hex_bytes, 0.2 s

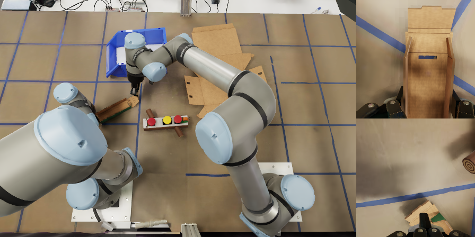R -198 898 420, -15 95 -25, -6 -27 -96, 1. L -393 947 304, 0 100 0, -53 0 85, 56. Camera 959, 1 95 31, 100 -1 0

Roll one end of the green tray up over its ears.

84E7B57E6716712ABCFFA8008008008008008005CA
